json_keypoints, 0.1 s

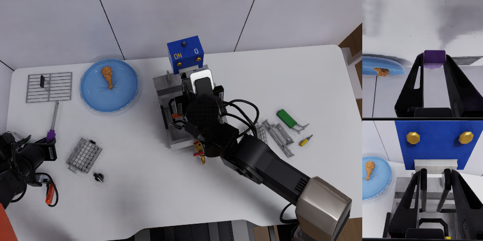R 424 -29 288, 93 15 -33, 16 -99 1, 33. L 367 417 44, 62 -8 -78, 13 99 0, 21. Camera 168 20 837, 27 -3 -96, -10 -100 0
{"right": {"points": [312.1, -46.8, 327.9, 419.6, -2.4, 288.1, 428.3, -54.6, 288.6]}, "left": {"points": [292.6, 427.3, 138.4, 369.3, 437.9, 44.5, 363.9, 396.9, 44.5]}}

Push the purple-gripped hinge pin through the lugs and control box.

{"right": {"points": [312.1, -46.6, 324.5, 422.2, -18.8, 284.5, 425.5, -38.5, 284.7]}, "left": {"points": [291.9, 424.6, 139.9, 368.1, 424.5, 46.7, 365.3, 404.7, 46.5]}}
